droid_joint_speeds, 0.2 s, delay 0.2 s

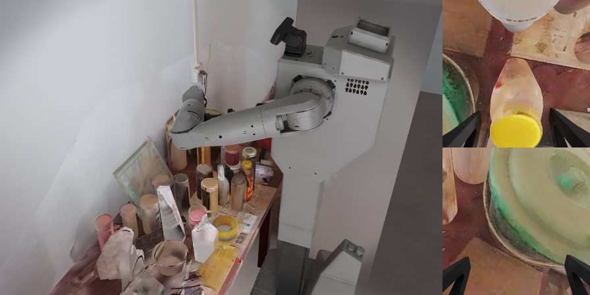R joints 26 -8 0 130 32 -46 27, 439 -235 187, 78 2 -63, 32 -87 37, 89. L joints 74 19 -94 -87 -7 -14 82, 513 -93 217, -17 -3 -99, -14 99 0, 64. Camera -231 1540 1373, 31 -77 -56, -93 -37 0

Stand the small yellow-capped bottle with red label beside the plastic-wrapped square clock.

[0.00, 0.00, 0.00, 0.00, 0.00, 0.00, 0.00, 0.01, 0.00, 0.22, 0.14, -0.42, 0.18, 0.37, -0.02, 0.28]
